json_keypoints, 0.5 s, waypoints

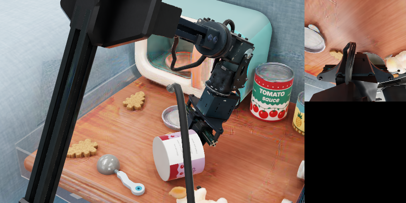R 323 16 33, -34 21 -92, -54 -84 0, 6. Camera -163 -275 495, 66 49 -57, 60 -80 0
{"arm": {"points": [363.0, -9.7, 142.7, 329.7, 26.6, 32.5, 315.8, 4.9, 32.5]}}

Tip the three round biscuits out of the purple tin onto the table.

{"arm": {"points": [386.1, -42.4, 117.3, 330.5, 18.8, 29.8, 317.6, 3.6, 29.7]}}
